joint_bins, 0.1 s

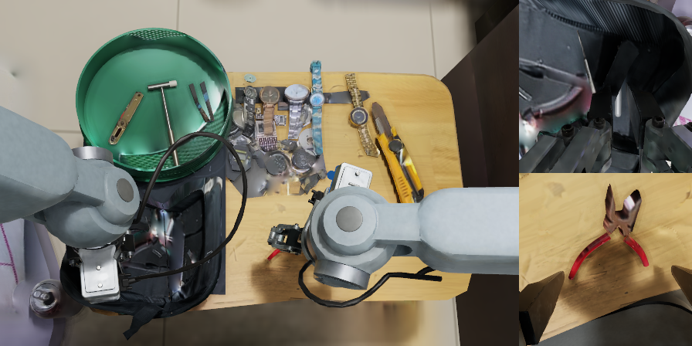R joints -154 -36 91 135 160 14 69, 230 -155 55, 0 0 -100, -32 -95 0, 89. L joints 127 71 -56 -127 -8 5 39, 219 162 30, -14 11 -98, -15 98 13, 13. Camera 153 1 914, 24 -10 -97, -1 -100 9

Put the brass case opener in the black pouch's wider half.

128 128 128 128 128 128 128 226 117 126 126 123 129 121 131 51
